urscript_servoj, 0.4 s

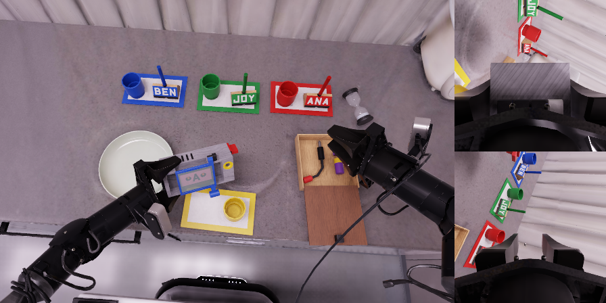R joints -15 79 -69 67 59 5, 374 -219 270, 68 62 -40, 25 31 92, 34. L joints -21 76 -35 56 -26 20, 322 87 156, 69 -66 -30, 47 10 88, 70. Camera 152 -26 762, 35 1 -94, 5 -100 1
servoj([-0.2634, 1.3708, -1.1990, 1.1697, 1.0248, 0.0895]) # right
rq_move(154) # right
servoj([-0.3667, 1.3288, -0.6156, 0.9841, -0.4530, 0.3552]) # left
rq_move(47) # left

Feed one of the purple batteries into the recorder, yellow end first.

servoj([-0.3334, 1.3858, -1.2931, 1.0126, 1.1397, 0.0863]) # right
rq_move(155) # right
servoj([-0.2637, 1.1758, -0.5412, 1.1156, -0.2792, 0.0278]) # left
rq_move(169) # left
